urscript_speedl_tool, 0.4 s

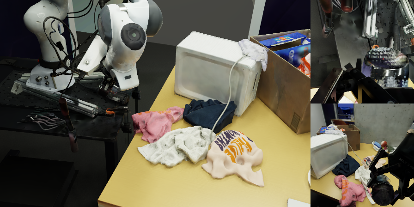R -156 581 960, -32 77 56, 34 -45 82, 70. Camera 876, 1 57 82, 100 -2 0

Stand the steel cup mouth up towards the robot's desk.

speedl(in_tool([-0.065, -0.050, 0.047, -0.17, -0.33, -0.38]), a=5)
rq_move(168)
